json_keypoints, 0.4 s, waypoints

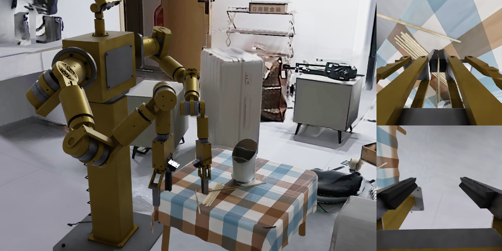R 424 -461 219, -3 0 -100, 2 -100 0, 91. L 428 -2 18, 8 -10 -99, -65 75 -13, 3. Camera 934 -1617 943, -32 88 -34, 94 34 0
{"right": {"points": [427.0, -460.2, 339.4, 422.7, -405.2, 219.2, 424.9, -516.2, 219.6]}, "left": {"points": [418.8, 10.2, 137.5, 421.0, 6.7, 17.0, 435.8, -10.5, 20.0]}}

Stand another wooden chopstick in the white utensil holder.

{"right": {"points": [427.2, -460.4, 339.4, 423.0, -405.4, 219.2, 425.0, -516.4, 219.7]}, "left": {"points": [420.3, 10.8, 141.0, 423.5, 6.3, 20.8, 436.5, -8.7, 23.3]}}
